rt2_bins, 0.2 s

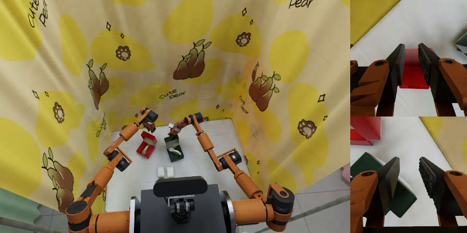R 639 18 156, 31 32 -89, 85 -52 11, 28. L 664 161 159, 16 -1 -99, -54 -83 -8, 20. Camera -137 13 1481, 57 -2 -82, -8 -100 -3

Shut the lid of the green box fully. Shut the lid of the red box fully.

0 119 127 129 128 128 128 149 121 132 123 128 128 128 189
